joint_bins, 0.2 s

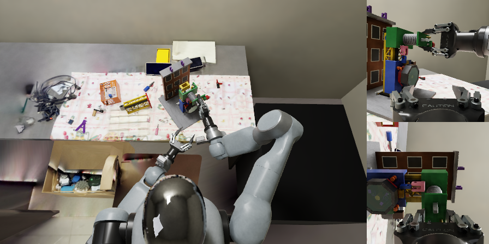R joints 43 62 -125 107 48 -26 76, 617 -108 194, 96 29 3, -2 -2 100, 40. L joints 67 -69 4 -106 -16 -3 -1, 473 -52 91, 81 -58 -2, -58 -81 6, 78. Camera -1 -19 1221, 43 -1 -90, -2 -100 0

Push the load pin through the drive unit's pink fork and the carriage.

123 124 133 126 122 125 125 0 128 128 128 128 128 128 128 196
